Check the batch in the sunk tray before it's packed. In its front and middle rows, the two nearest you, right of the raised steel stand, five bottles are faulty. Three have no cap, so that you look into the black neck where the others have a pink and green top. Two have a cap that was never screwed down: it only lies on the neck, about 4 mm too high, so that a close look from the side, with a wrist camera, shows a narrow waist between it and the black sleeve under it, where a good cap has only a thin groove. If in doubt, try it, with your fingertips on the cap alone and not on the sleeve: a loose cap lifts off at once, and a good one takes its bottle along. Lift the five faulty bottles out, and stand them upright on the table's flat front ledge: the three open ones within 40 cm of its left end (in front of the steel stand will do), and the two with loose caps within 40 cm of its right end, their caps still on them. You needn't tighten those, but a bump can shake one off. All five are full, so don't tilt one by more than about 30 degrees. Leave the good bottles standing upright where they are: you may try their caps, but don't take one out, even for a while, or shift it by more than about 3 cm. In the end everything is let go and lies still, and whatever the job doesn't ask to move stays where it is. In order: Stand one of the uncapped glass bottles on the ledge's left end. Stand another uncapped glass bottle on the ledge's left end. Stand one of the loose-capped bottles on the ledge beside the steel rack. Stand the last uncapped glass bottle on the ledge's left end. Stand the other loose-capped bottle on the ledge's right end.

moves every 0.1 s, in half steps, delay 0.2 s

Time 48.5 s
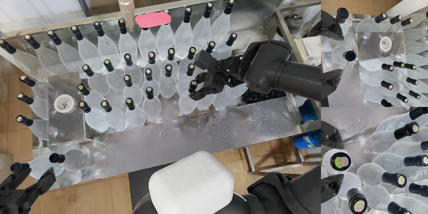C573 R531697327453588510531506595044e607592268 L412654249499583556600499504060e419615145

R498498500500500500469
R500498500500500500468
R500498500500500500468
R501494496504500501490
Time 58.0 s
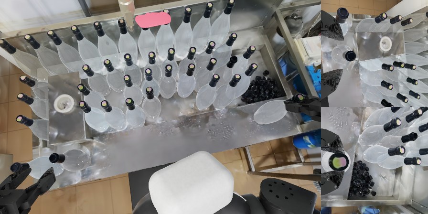C573 R620678309482586548593499537048e631596201 L412654249499583556600499504060e419615145

R500510492
R499506496
R500504498
hold
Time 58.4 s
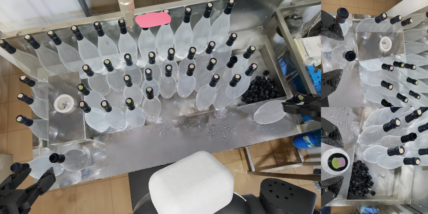C573 R620679308482586547593499537060e630596201 L412654249499583556600499504060e419615145

R502478490
R506452481
R514412474
R517392467
R518400473
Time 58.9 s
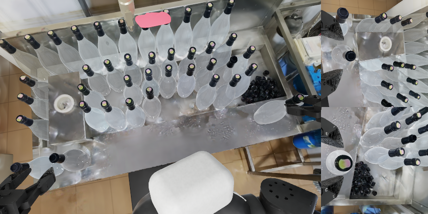C573 R621671304481587545593501537060e627594197 L412654249499583556600499504060e419615145

R512420480
R506458489
R504482501
hold
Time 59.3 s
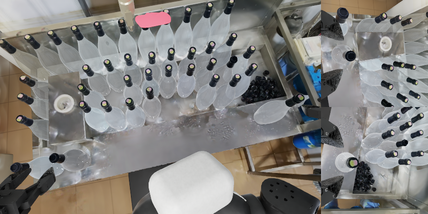C573 R623657299482587546593500537060e622591192 L412654249499583556600499504060e419615145

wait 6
R497500503e501498504
R492498519499498496500e502492519
R487500540498494491500e503482542
R475502560499490487500e505476562
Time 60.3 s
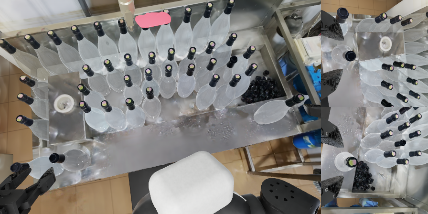C573 R623656301483587546593499537060e622589195 L412654249499583556600499504060e419615145

R463508576499488485500e507476581
R448514589499484487500e507480598
R434524596498482489500e508486612
R421536600498484491500e507496618
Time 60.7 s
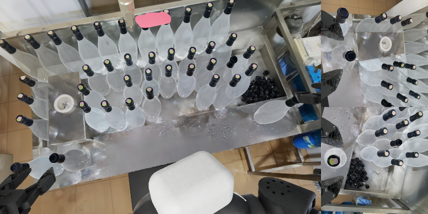C573 R616657315487589545589491545060e623586209 L412654249499583556600499504060e419615145

R411544597498484498500e507508620
R407552588500486502500e508522616
R409556581501490506500e509534608
R413558571500494510500e509542600
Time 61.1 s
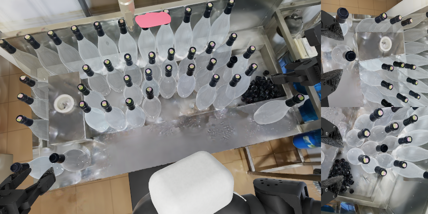C573 R600664335485589543584488553060e625587231 L412654249499583556600499504060e419615145

R423556563499498512500e508546588
R436550552497500512500e508548575
R450544540497502512500e508548559
R465536531498504510500e509542543
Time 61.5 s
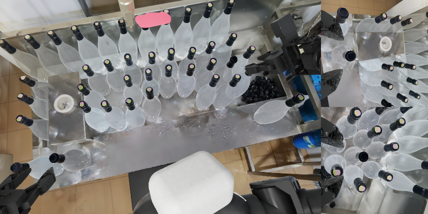C573 R586674346478588543583494555060e627594247 L412654249499583556600499504060e419615145

R476528524498504508500e506532530
R487516514e504520517
R494508507e503508505
hold
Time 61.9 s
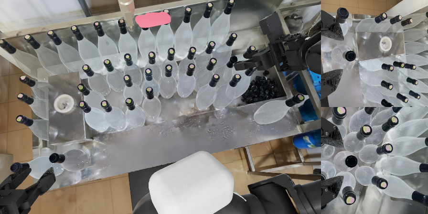C573 R579680352474587542585500553060e628601255 L412654249499583556600499504060e419615145

hold
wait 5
R497510503
R496522507
R494530507
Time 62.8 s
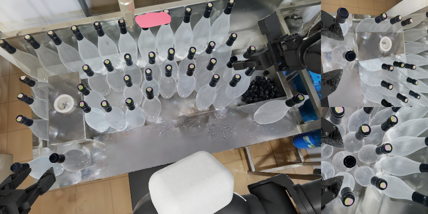C573 R579681353474587543585500553060e628603257 L412654249499583556600499504060e419615145

R494530507
R494530507
R494526507
R494526507500500500492
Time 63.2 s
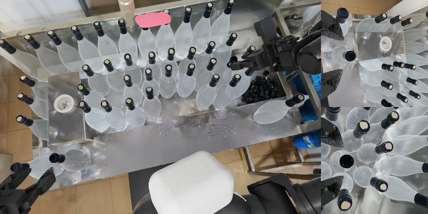C573 R578686355473587542585500553060e627604259 L412654249499583556600499504060e419615145

R496526509500500500492
R496530507500500500493
R494530509
R494530507
